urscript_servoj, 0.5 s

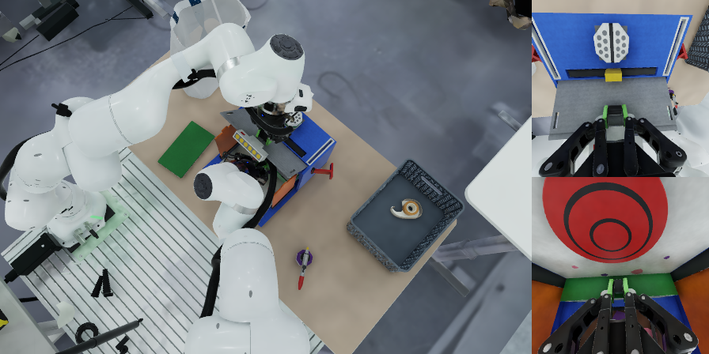R joints 25 20 19 -117 -69 146 -80, 528 15 37, 58 -2 -81, 2 100 -1, 15. L joints -43 37 20 -47 -17 75 -29, 546 14 258, -18 1 -98, -3 -100 0, 27. Camera 255 -259 1183, 21 20 -96, 68 -73 0
servoj([0.4382, 0.3556, 0.3390, -2.0428, -1.2111, 2.5403, -1.3949]) # right
rq_move(206) # right
servoj([-0.7551, 0.6534, 0.3519, -0.8241, -0.2967, 1.3011, -0.5116]) # left
rq_move(170) # left

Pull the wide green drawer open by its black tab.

servoj([0.4761, 0.2559, 0.3661, -2.1740, -1.2108, 2.5271, -1.3099]) # right
rq_move(144) # right
servoj([-0.7554, 0.6533, 0.3513, -0.8254, -0.2978, 1.3038, -0.5126]) # left
rq_move(254) # left
